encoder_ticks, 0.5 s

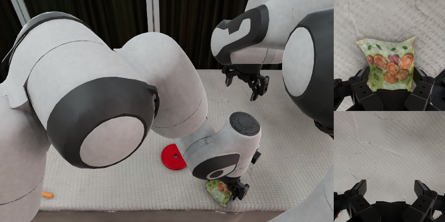R joints 5 5 -4 -132 0 137 -2, 521 -237 174, 0 0 -100, -67 -74 0, 85. L joints -50 24 -7 -135 9 159 -68, 266 -179 15, 0 1 -100, -66 -75 -1, 75. Camera -112 -25 837, 63 2 -77, 3 -100 0
2110,2106,2003,550,2051,3603,2030,85,1476,2325,1971,511,2147,3853,1271,75

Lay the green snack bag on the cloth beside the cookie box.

2110,2106,2003,550,2051,3603,2030,85,1561,2187,1956,425,2100,3807,1382,35
